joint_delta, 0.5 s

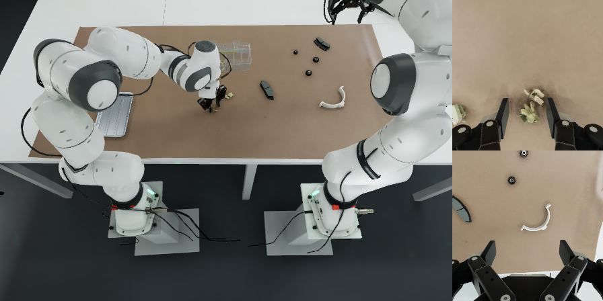R joints -1 -5 1 -99 -3 91 4, 520 -410 337, -6 -6 -100, -3 -100 6, 87. L joints -7 7 -37 -136 5 142 97, 385 81 15, -1 -2 -100, -62 79 -1, 46. Camera -302 3 987, 43 2 -90, 1 -100 -2

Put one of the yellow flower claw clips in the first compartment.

R500500500500500500500501 L496500506500522501480501
